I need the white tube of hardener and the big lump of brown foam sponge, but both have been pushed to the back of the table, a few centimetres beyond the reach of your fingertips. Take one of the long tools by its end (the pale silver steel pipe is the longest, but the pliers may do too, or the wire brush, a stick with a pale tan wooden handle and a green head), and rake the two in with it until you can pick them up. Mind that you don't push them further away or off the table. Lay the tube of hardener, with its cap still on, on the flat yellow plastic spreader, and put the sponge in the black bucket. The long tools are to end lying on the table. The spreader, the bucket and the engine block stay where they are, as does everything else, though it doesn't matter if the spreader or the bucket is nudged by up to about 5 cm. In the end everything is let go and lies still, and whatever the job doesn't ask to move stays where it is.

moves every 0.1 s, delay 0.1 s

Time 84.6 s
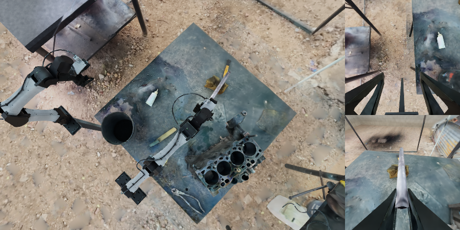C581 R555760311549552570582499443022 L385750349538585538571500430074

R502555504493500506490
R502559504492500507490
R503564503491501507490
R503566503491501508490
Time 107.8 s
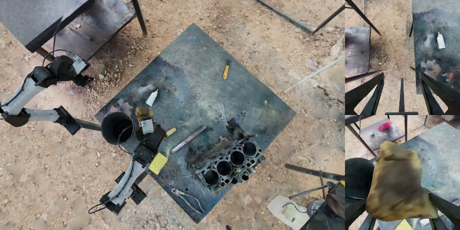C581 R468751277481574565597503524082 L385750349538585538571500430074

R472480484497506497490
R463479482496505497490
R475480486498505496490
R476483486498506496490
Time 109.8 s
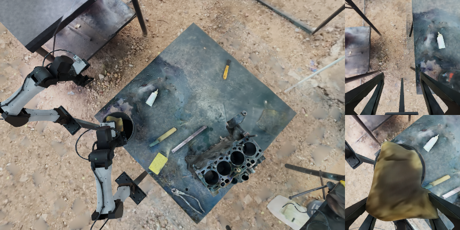C581 R427749265491591540599502516081 L385750349538585538571500430074

R496486501503503498490
R499486502504502498490
R502485503504502498490
R502485503504502498490
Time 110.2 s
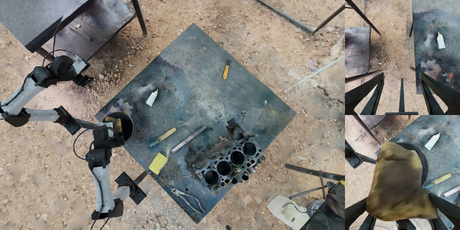C581 R425749264492592538599502515081 L385750349538585538571500430074

R502485503505501499490
R502486502505501499490
R502488501504501499490
R501490500503501499490
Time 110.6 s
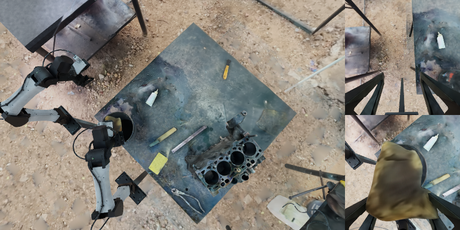C581 R425747265493592539599501514081 L385750349538585538571500430074

R500493499
R500497499
R501498499
R500498498
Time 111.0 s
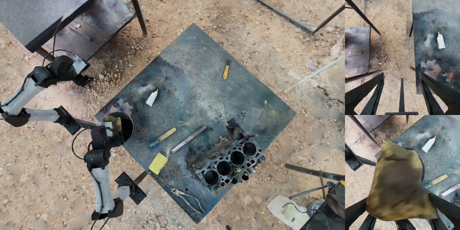C581 R425746265494591541599500513081 L385750349538585538571500430074

R500498498
R500498499
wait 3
R500512502497500500490
R499524504494500499490
R499539506490500499490
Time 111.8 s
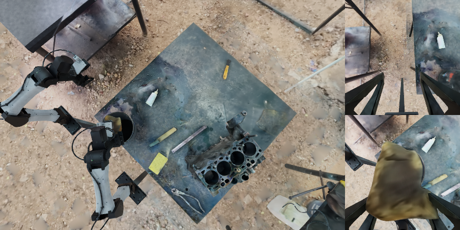C581 R425745265494591541599500513081 L385750349538585538571500430074

R499552507487500498490
R499552507486500498490
R499554506485500498490
R499554507485500498490
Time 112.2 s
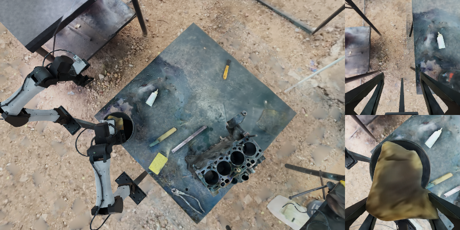C581 R425756267495594533599500513081 L385750349538585538571500430074

R499551506485500498490
R499551504485500498490
R500547503486500498490
R500545501487500498490
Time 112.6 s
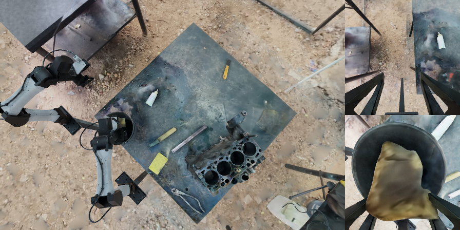C581 R425767269497597522599500513081 L385750349538585538571500430074

R500542500488499498490
R500537499489500499490
R500534499490499499490
R500531498491499499490
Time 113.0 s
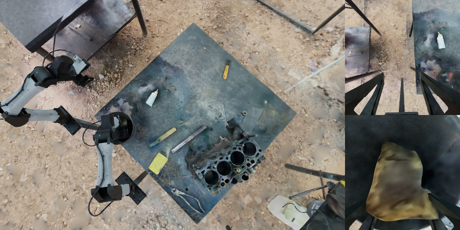C581 R425775270498599514599500513081 L385750349538585538571500430074

R499529498491499499490
R500528497491500499490
R500528497492500499490
R500527497492499499490
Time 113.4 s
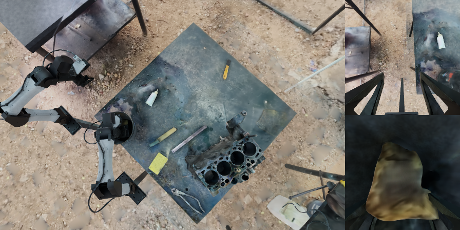C581 R425779271499600509599500513081 L385750349538585538571500430074

R500525497493499499490
R500523497493500499490
R500520496494500500490
R500518496495499500490
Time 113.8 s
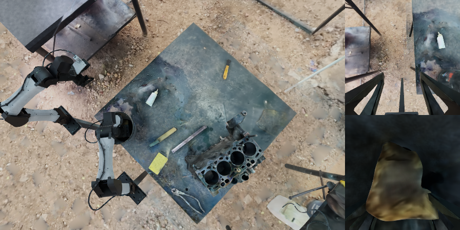C581 R425781271499600507599500513081 L385750349538585538571500430074

R500517496495499500490
R500518496495499500490
R500515496495500500490
R500510497497500500490
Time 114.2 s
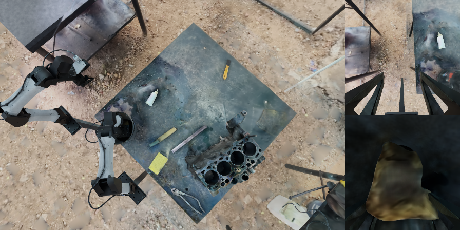C581 R425783270499600505599500513081 L385750349538585538571500430074

R500506498
R500503498
hold
hold
